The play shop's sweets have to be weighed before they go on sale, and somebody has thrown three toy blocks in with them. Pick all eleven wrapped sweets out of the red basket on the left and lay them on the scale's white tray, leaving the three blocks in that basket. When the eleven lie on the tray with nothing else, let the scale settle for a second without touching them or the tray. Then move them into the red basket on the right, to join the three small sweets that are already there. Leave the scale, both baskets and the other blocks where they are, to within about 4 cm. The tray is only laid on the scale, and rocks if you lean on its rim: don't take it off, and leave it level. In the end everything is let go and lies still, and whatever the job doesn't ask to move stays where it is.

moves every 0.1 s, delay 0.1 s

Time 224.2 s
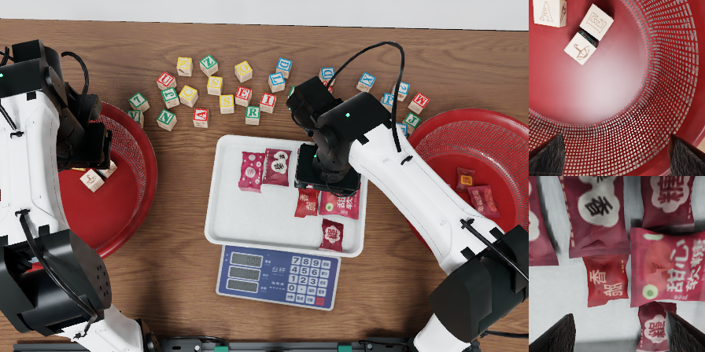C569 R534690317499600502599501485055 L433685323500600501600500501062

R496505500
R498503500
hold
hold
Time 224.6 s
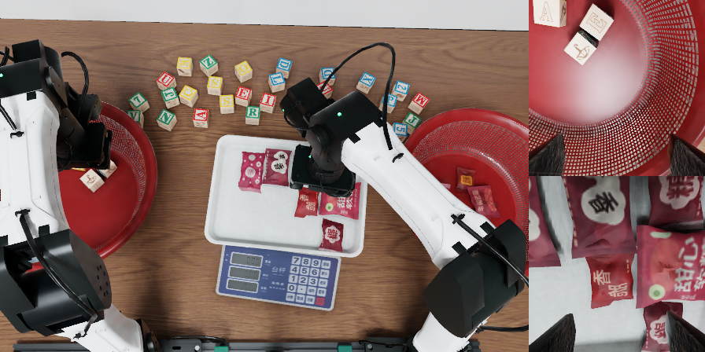C569 R533691317501600500599499484055 L433685323500600501600500501062

hold
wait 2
R497507498500498500494
R493514496500496500494
R493529493499495499495
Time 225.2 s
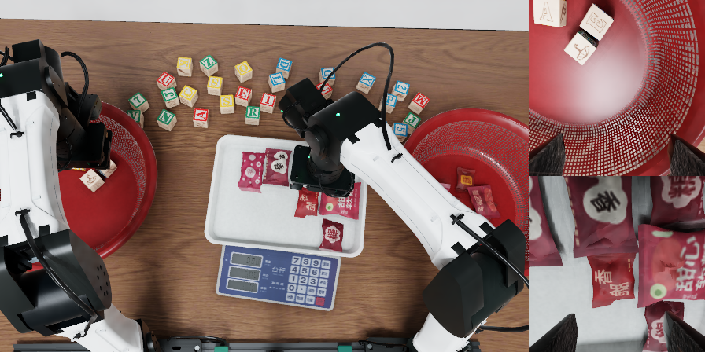C569 R532691317500600501599500485051 L433685323500600501600500501062

R497543491498495498500
R502540491496496498500
R505532492496497497500
R505522494498498498500
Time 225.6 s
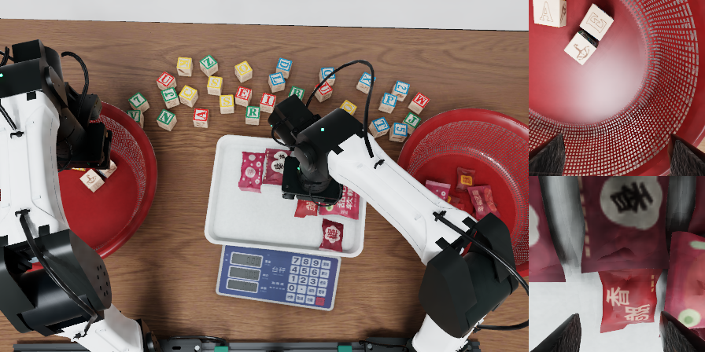C569 R530701316500600501599500488048 L433685323500600501600500501062

R504519495
R504517494497498498500
R504516495496498498500
R504514495497498498500
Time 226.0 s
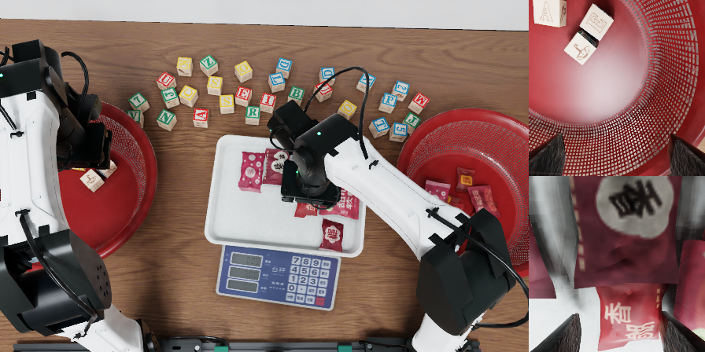C569 R530705316501600500599499488048 L433685323500600501600500501062

R504511495497498498500
R504510495498498499494
R504510495498498499494
R503509495497498499487
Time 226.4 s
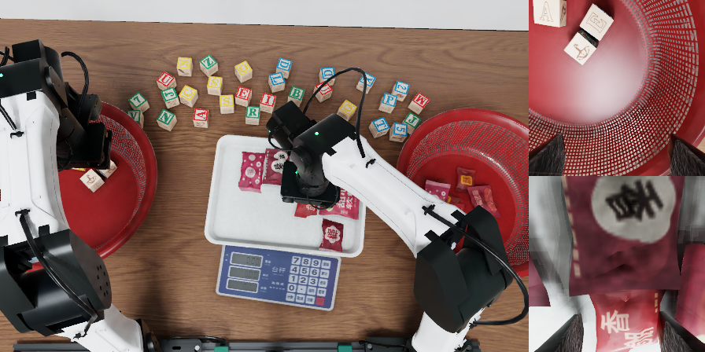C569 R530706316502600500599498488044 L433685323500600501600500501062

R503509494497498499487
R501509495497499500487
R501509495497499501487
R501509495497499501487
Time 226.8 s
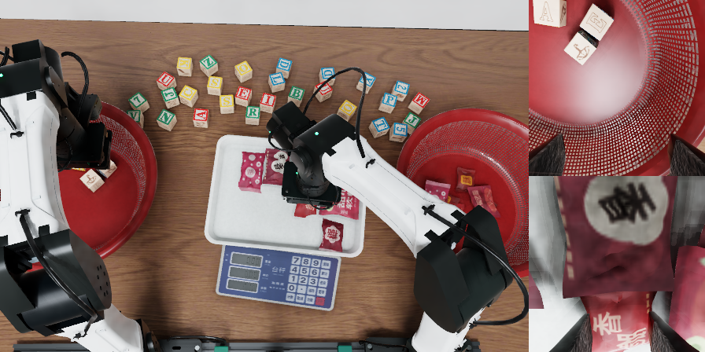C569 R531706316503600500599497489034 L433685323500600501600500501062

R501509495497499500487
R501508495497500500494
R501508495497500501494
R501508495497500501494
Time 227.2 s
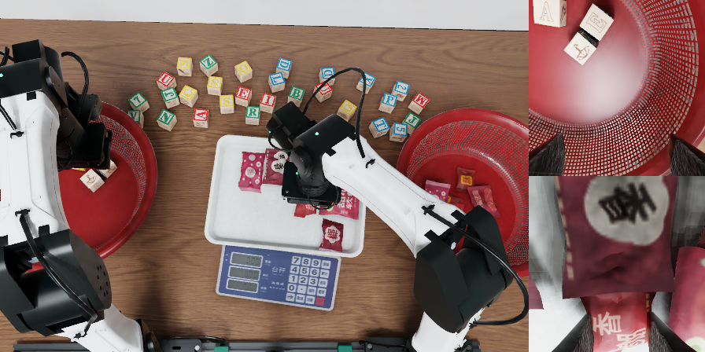C569 R531706316503600500599497489032 L433685323500600501600500501062

R501508495497500500504
R501508495
R501508495
R501508495
R501508495
R501508495
R501508495
R499499498500500502500
R497490501502499504500
R504470502502499504500
R511450503502500504500
R534444509503499505500
R556447519507500507500
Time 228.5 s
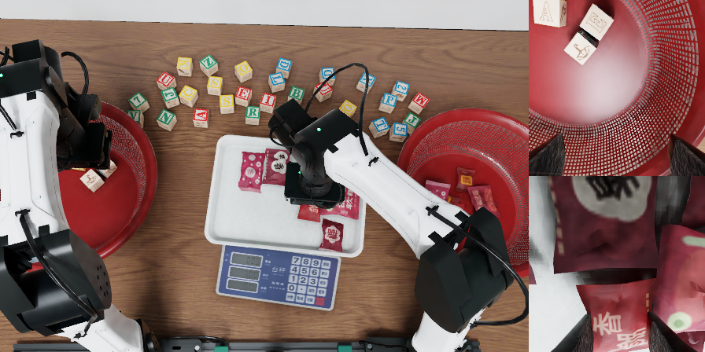C569 R533701314504600496599495490032 L433685323500600501600500501062

R576461519506500505500
R581474515505497503504
R582486509502495501500
R500500500500500500504
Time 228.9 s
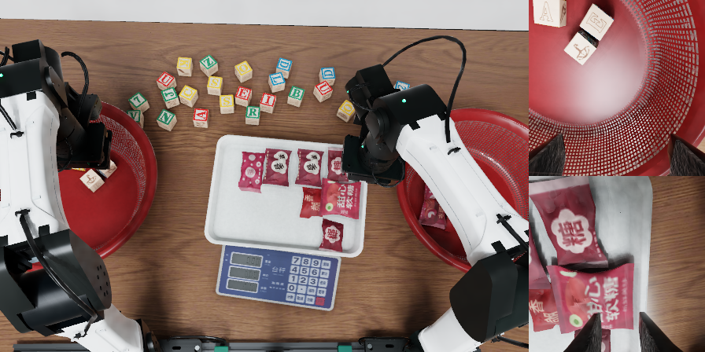C569 R557691322500600501599500484022 L433685323500600501600500501062

R500500500500500500504
R492499497500501501504
R512497502500504501504
R509497501500503500504
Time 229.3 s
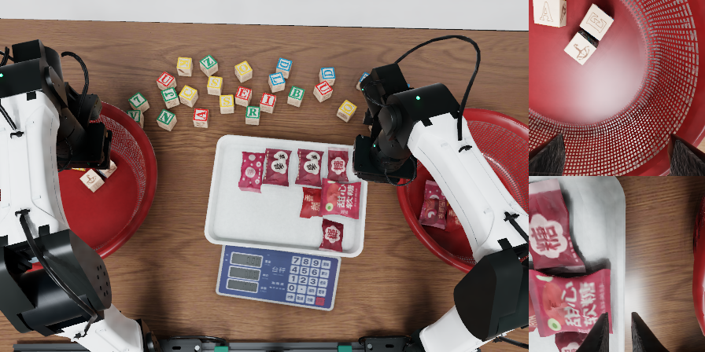C569 R559692322501600500599499486013 L433685323500600501600500501062

R505497500501501500504
R505497500501501500504
R505497500
R504497500
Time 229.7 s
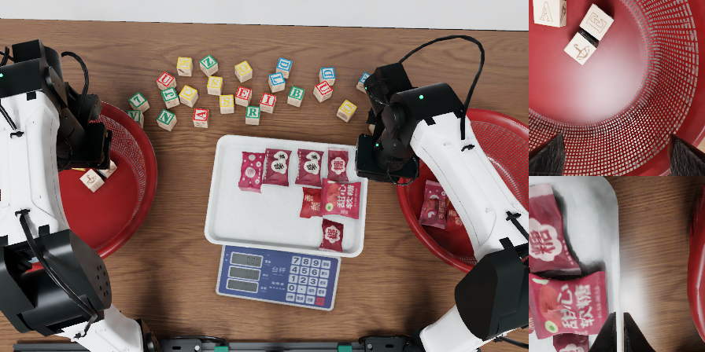C569 R560692322501600500599499485005 L433685323500600501600500501062

R503497500
R502497499
R501497499
R501497499
R501497499
R492497501500500500514
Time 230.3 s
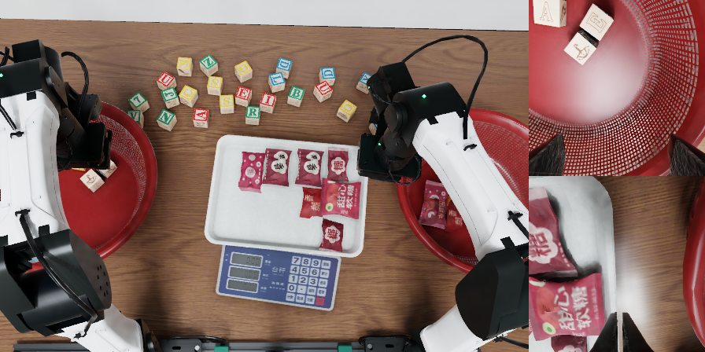C569 R561691322501600500599499484004 L433685323500600501600500501062

R484497504500500500506
R463497511501498500527
R444497518501497500524
R438502519499498500533
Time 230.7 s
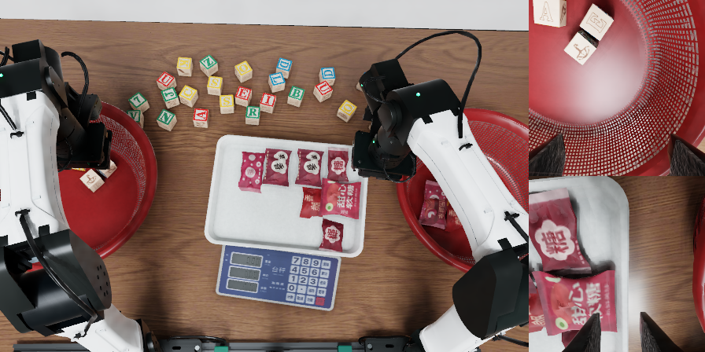C569 R555689324500600502599500487031 L433685323500600501600500501062

R443504517498500500520
R458504513499502500514
R468503510500502500505
R481503506
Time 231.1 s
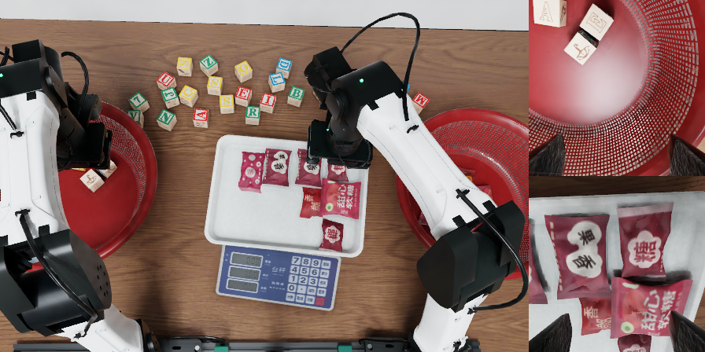C569 R540689328501600501600499491060 L433685323500600501600500501062

R487504505
R491505503
R492505503
R492505503
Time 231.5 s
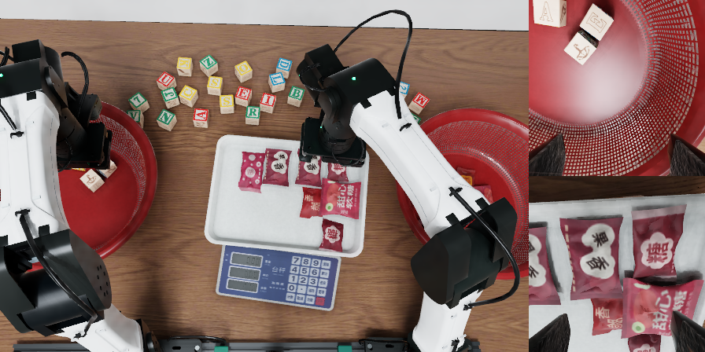C569 R538689329500600501599500490061 L433685323500600501600500501062

R492505502
R494505501
R496503501
R498500501
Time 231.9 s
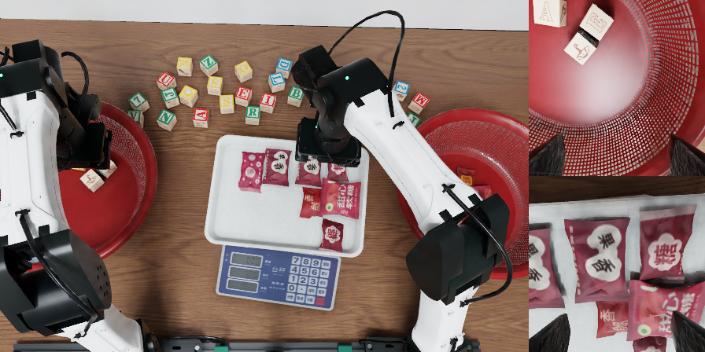C569 R536690329501600500599499489061 L433685323500600501600500501062

hold
hold
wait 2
R495508502500500500494
R491516505500500500494
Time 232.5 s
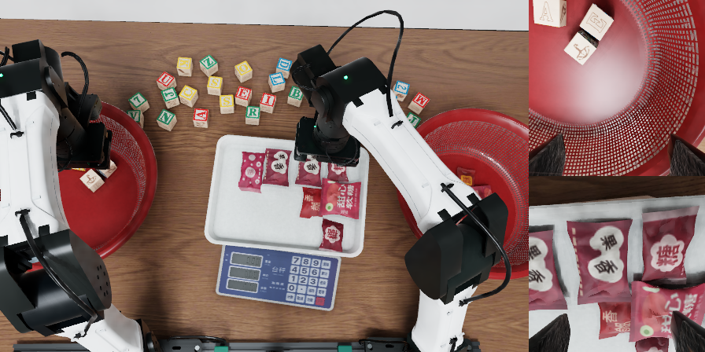C569 R536690329501600500599499489060 L433685323500600501600500501062

R491531504499500500495
R492542504
R499540497497501499500
R503533493496501498500
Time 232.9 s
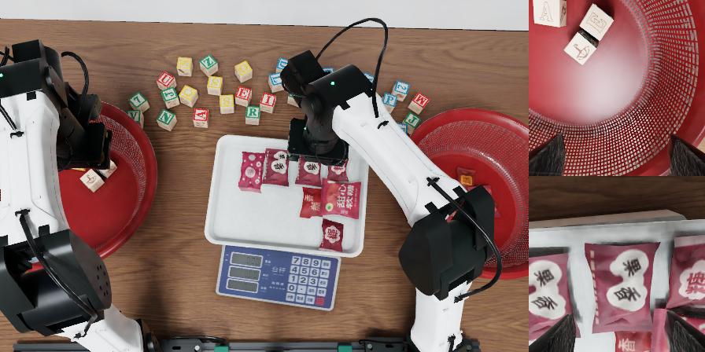C569 R532698332500600503599501489054 L433685323500600501600500501062

R504523493497500499500
R503519494
R503517494497500499500
R502515495496500498500
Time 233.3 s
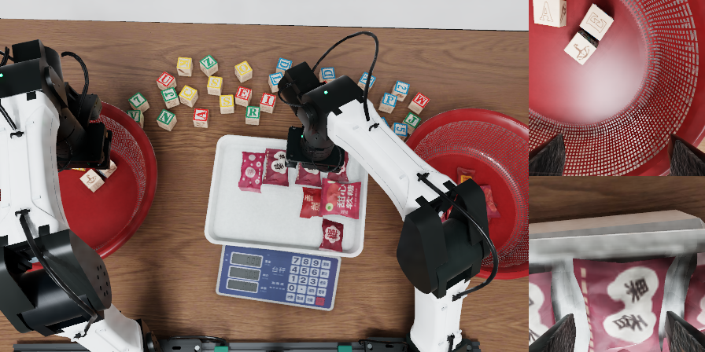C569 R532704332500600502599500489054 L433685323500600501600500501062

R502513495496500498500
R502512496496500499500
R502507497498500499494
R502506497498500499494
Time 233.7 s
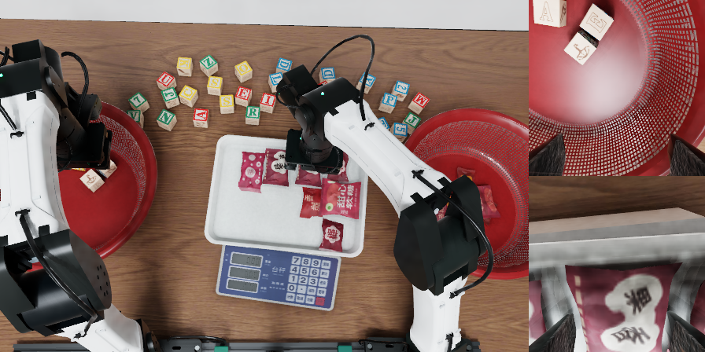C569 R532706332501600500599499489053 L433685323500600501600500501062

R502506497498500499487
R502506497498500499487
R502506498498500499487
R502506498498500499487
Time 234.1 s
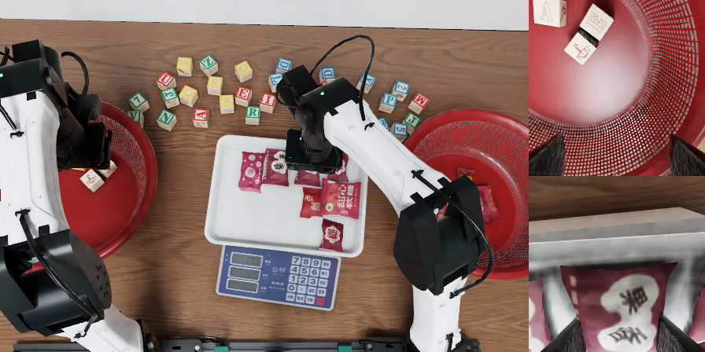C569 R532706332501600500599499489040 L433685323500600501600500501062

R502506498499500499487
R502506498499500499487
R503506497498500499494
R503506497498500499494
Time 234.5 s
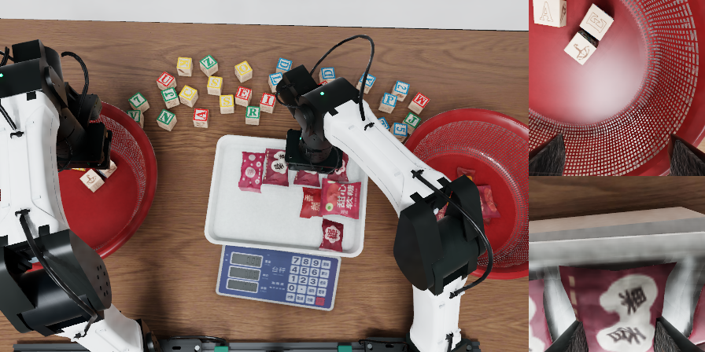C569 R532706332501600500599499489038 L433685323500600501600500501062

R503506497498500499494
R503505497498500499504
R503505497
R503505497
R502505498
R502505497
R502505498
R502505498
R501496501501500501500
R500487504504500502500
R506468501503500502500
R512448499503500502500
R532442496505499503500
